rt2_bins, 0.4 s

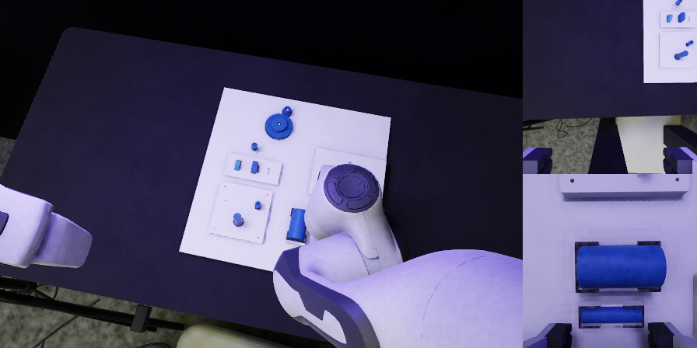R 479 -130 46, 0 -1 -100, 100 1 0, 53. L 326 253 314, -1 -1 -100, 1 -100 1, 78. Camera 305 -50 807, 33 7 -94, 22 -98 0

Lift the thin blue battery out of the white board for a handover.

0 128 128 125 128 128 128 80 128 128 128 128 128 128 0
